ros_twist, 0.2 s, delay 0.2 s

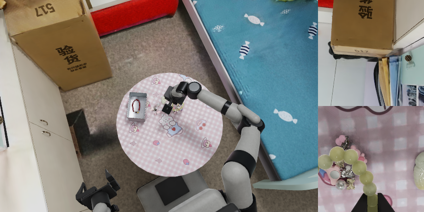R 486 -203 65, -4 7 -100, 84 54 1, 7. L 281 259 378, 78 -1 -62, -3 100 -4, 89. Camera 159 65 1291, 27 -15 -95, -48 -88 0

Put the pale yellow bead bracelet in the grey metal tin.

right_twist: {linear: {x: 0.003, y: 0.007, z: 0.005}, angular: {x: 0.01, y: -0.01, z: 0.00}}
right_gripper: {position: 0.000}
left_twist: {linear: {x: 0.000, y: 0.000, z: 0.000}, angular: {x: 0.00, y: 0.00, z: 0.00}}
left_gripper: {position: 0.089}
